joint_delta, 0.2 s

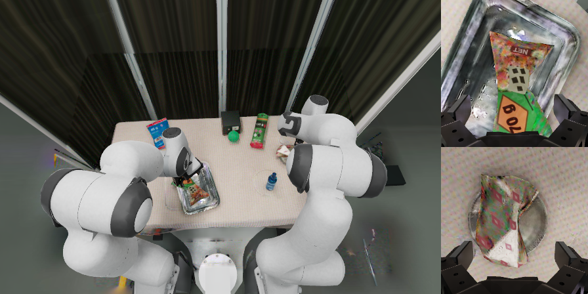R joints -8 17 -6 -123 2 139 51, 553 -381 129, 0 0 -100, -94 35 0, 85. L joints -18 -4 3 -155 -13 146 86, 369 135 106, -11 -11 -99, -71 70 0, 85. Camera -102 -14 1135, 54 1 -84, 2 -100 0

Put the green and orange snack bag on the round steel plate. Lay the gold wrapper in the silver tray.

R498533498528506505512500 L498506505507489488515500
